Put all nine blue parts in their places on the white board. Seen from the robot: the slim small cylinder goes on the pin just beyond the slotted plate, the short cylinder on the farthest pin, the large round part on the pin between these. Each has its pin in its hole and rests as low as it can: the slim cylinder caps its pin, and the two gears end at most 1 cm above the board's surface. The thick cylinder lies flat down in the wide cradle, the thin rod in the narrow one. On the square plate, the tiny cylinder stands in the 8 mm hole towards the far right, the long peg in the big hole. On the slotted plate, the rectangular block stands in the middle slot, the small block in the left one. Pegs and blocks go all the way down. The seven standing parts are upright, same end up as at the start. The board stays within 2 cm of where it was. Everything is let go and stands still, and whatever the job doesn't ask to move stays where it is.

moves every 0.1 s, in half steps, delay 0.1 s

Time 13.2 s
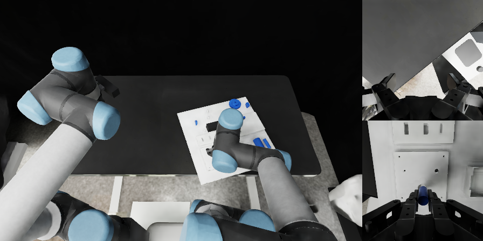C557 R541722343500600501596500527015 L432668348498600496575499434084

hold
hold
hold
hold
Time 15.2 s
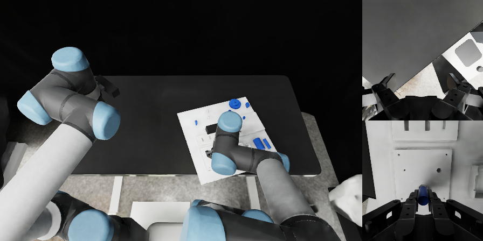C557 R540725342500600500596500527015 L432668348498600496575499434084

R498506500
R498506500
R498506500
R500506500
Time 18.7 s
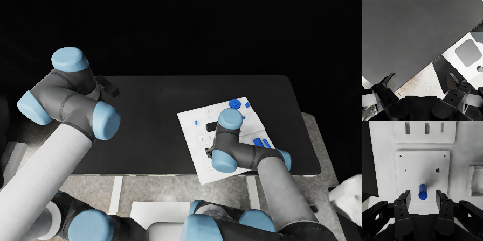C557 R540721342500600500596500527043 L432668348498600496575499434084

R500472500
R500482500
R500490500
R500494500
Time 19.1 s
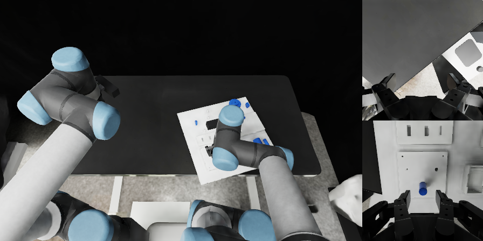C557 R540717342500600500596500527043 L432668348498600496575499434084

hold
hold
hold
hold
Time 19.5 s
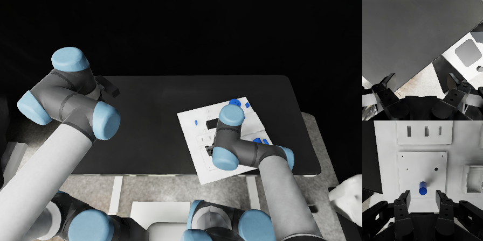C557 R540716342500600500596500527043 L432668348498600496575499434084

hold
R519502512
R567506544
R637512581
R715522607500498500500
R691520590
R732530583
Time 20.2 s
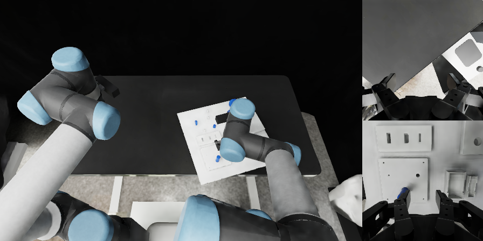C557 R557717352500600500596500527043 L432668348498600496575499434085

R738536561
R714536544
R660528526
R603520513
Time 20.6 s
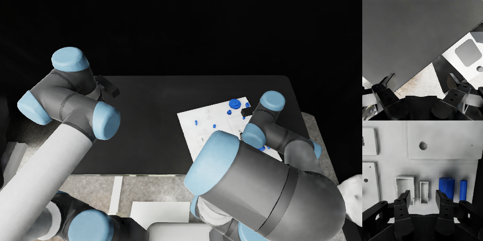C557 R582721360500600500596500528043 L432668348498600496575499434084

R558512505
R528508501
R514506500
R508504501
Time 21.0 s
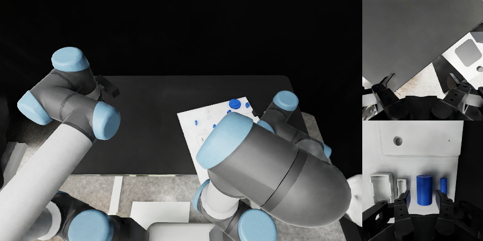C557 R589722360500600500596500528043 L432668348498600496575499434084

R504504500
hold
hold
hold
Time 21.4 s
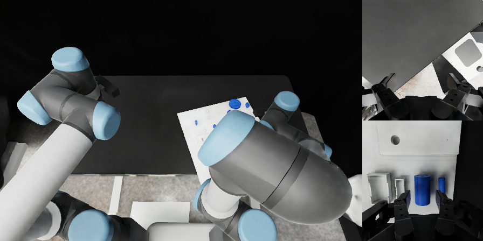C557 R590722360500600500596500528043 L432668348498600496575499434084

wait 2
R498512500
R498538500
R498552500
R496548500
R496534498
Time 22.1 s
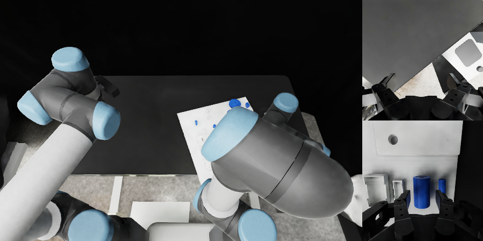C557 R590726360500600500596500528043 L432668348498600496575499434085

R496522498
R496512498
R496506498
R496504498
